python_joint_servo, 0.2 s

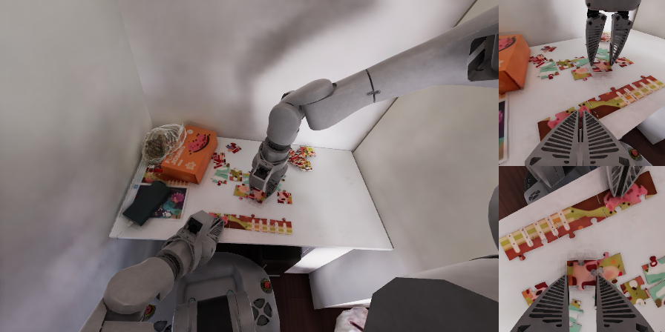R joints 60 -48 -143 -124 3 -18 49, 391 -185 35, 2 0 -100, 63 78 1, 48. L joints 102 -1 22 -141 40 35 -35, 302 -35 18, 59 -50 -64, -65 -76 0, 5. Base. Head -14 52. Camera 53 9 625, 59 -23 -77, -19 -97 15
right.servo_j([1.052, -0.839, -2.489, -2.165, 0.057, -0.306, 0.864])
right.gripper.move(0.048)
left.servo_j([1.788, -0.019, 0.380, -2.462, 0.690, 0.611, -0.609])
left.gripper.move(0.005)
base.move(0.000, 0.000, 0.000)
head.move(-0.242, 0.906)

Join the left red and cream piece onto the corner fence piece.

right.servo_j([1.053, -0.840, -2.489, -2.166, 0.060, -0.306, 0.865])
right.gripper.move(0.045)
left.gripper.move(0.006)
